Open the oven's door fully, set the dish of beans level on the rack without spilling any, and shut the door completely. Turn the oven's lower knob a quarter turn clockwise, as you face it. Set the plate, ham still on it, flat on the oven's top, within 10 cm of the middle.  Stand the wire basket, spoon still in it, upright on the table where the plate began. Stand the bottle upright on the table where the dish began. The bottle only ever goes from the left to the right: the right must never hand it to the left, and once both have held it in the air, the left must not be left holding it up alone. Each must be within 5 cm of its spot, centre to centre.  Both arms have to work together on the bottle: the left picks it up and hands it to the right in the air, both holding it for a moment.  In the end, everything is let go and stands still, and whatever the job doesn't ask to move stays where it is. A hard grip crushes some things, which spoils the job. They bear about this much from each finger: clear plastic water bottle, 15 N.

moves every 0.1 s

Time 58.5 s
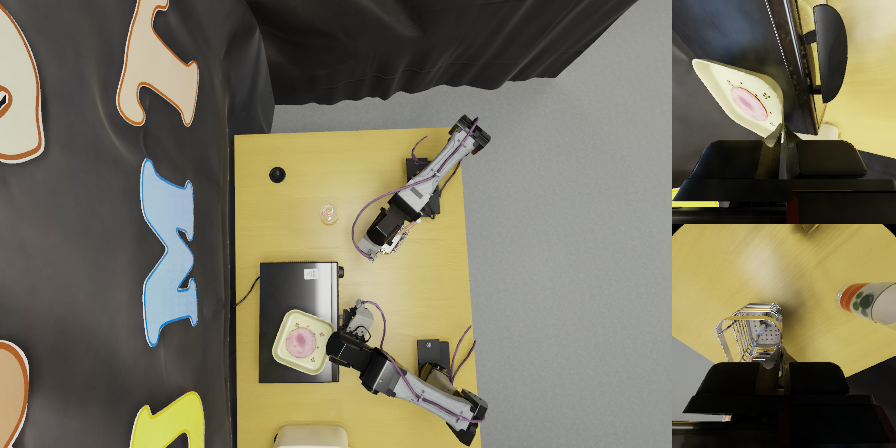C584 R537811274479593471416498554003 L492785190455588512582546466003

R555517449502460499497 L489518513504507499498
R555519454503463499497 L496525512503506496498
R554519458503465500497 L499527511502505495498
R545516466502471500497 L499519510503504496498
R536511471501476500497 L499514510503504497498
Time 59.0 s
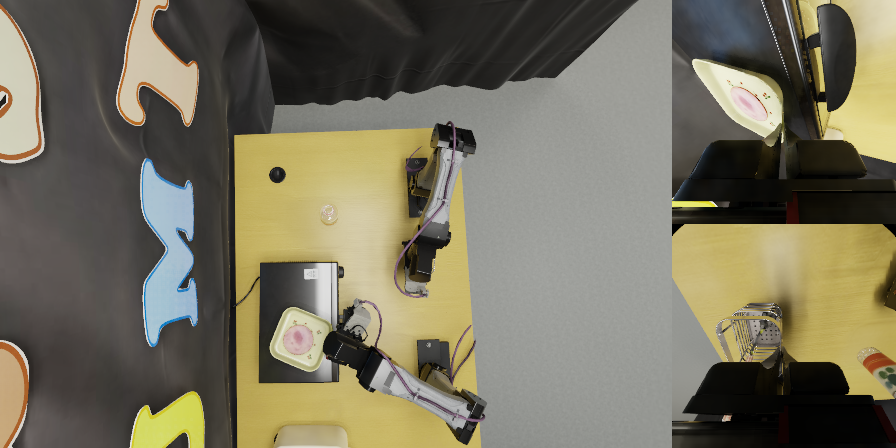C584 R559818254497595468400498505003 L491790191455588513581546464003

R523509479499484501497 L499511510504504497498
R516510483498488501497 L499510510504504497498
R509513491499493500497 L499509510504504497498
R506518496500496500497 L499509511503504497498
R504520502 L500508509503503497498
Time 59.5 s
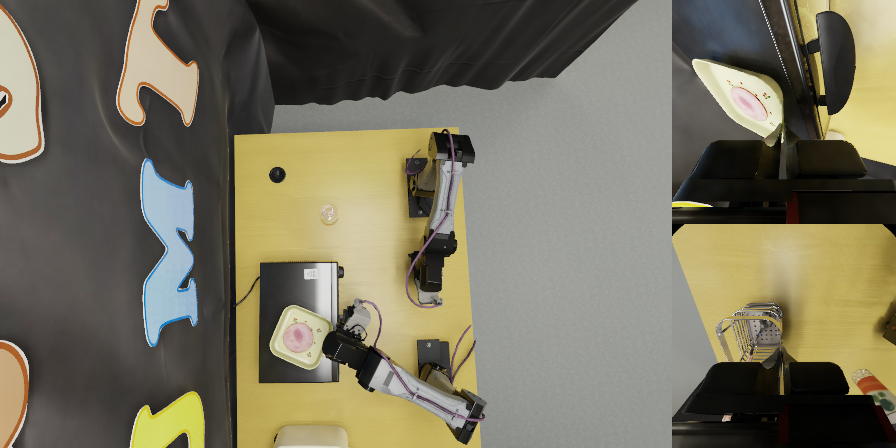C584 R564821247500593464400497492003 L490791192456589515581546463003

R504522507503498500497 L500507506502502498498
R503518508504499500497 L500504504
R502513507503499500497 L500502502
R502510506
R502509506
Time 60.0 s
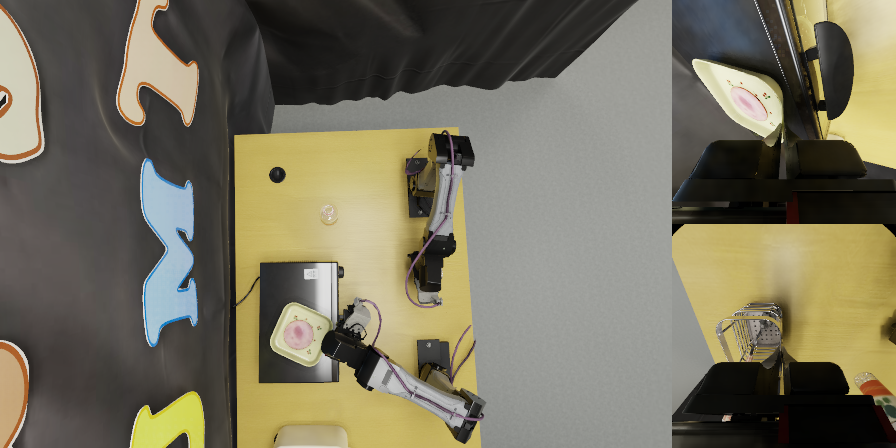C584 R564824247500594465400497492003 L490792193457589517581546463003

R502509506
R502509507
R502507505
R501503503
hold
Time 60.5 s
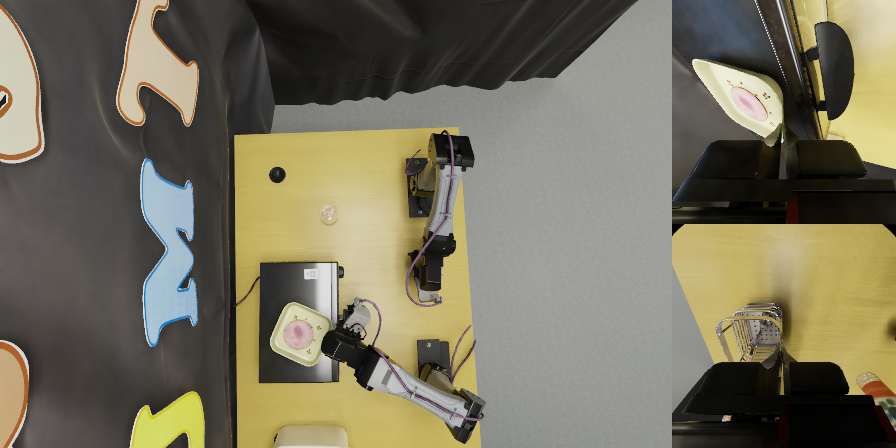C584 R565826248501594466400498491003 L490792193457589517581546463003

hold
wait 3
R500500500500500500533 L500501500500500500528
R500500500500500500533 L500501500500500500528
R499500500500500500524 L500500500500500500520
hold
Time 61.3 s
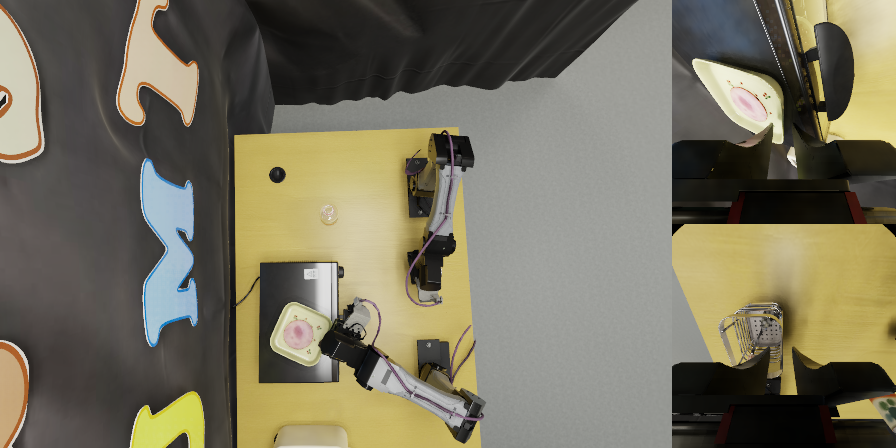C584 R565826248501594466400498491036 L490793193457589517581546463029

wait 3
R500492500 L500493500
R500485500 L500487500
R500470499 L502474499
R499455493497500500500 L501461500
R499442490495500500500 L509459497501500504500
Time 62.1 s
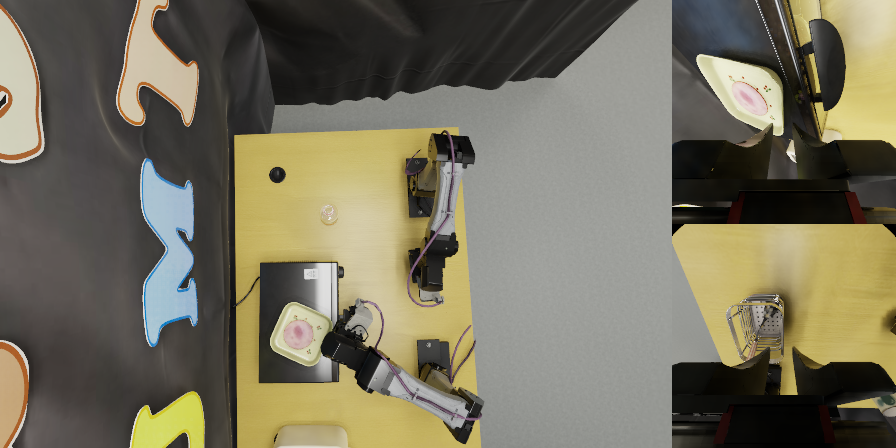C584 R565819251501596471400498490036 L492787192460590516582543462029

R499436491494500500500 L517464494501500503500
R499445491494500500500 L530468488501500503500
R499457492494500500500 L538462485502500505500
R499475495496500500500 L533464488503500507500
R499486497 L525472492503499506500
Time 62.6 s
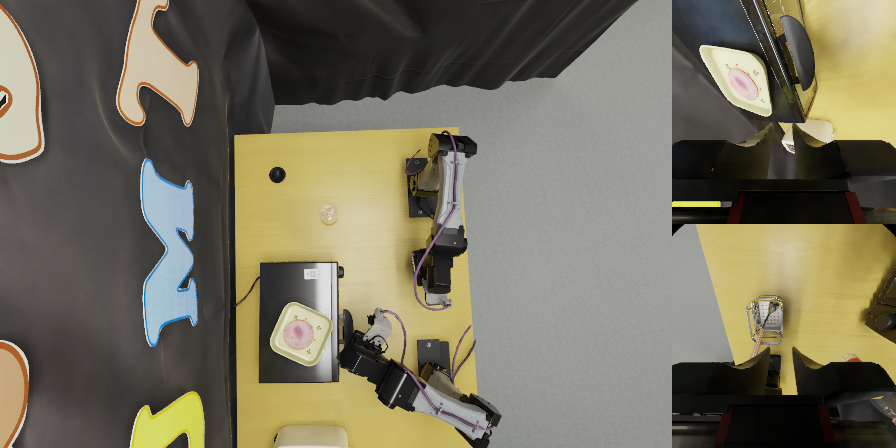C584 R565803249501595468401498490036 L504778187460590517582543461029

R500491498 L512483496502498504500
R500492498 L506489497501498503500
R500492498 L503490498501498503500
R499492498 L503490498500498503500
R500494498 L503490498500498503500
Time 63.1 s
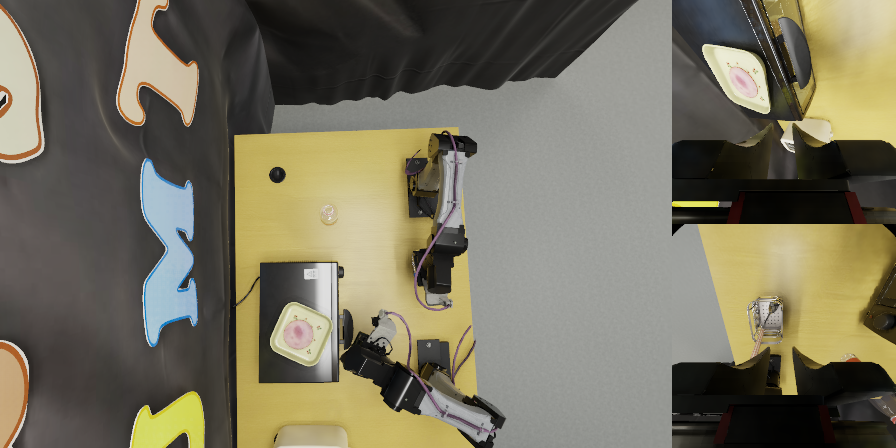C584 R565802248501594467401498490036 L505777187460590517582543462029

R500496499 L503490498500499503500
R500498500 L502490497501499503500
L502491498501499503500
L501494499
L500498500
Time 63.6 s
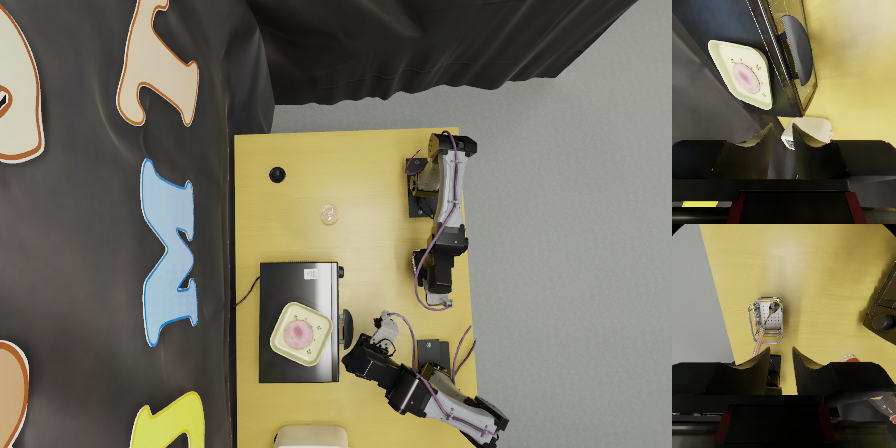C584 R565801248501594466401498490036 L506775186457589517581546463029

hold
hold
hold
hold
hold
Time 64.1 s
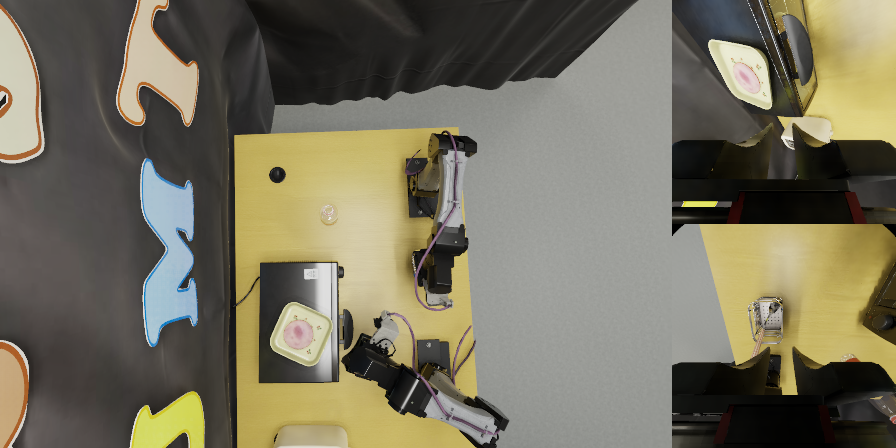C584 R565801248501594466401498490036 L506774186457589517581546463029

hold
hold
hold
hold
hold
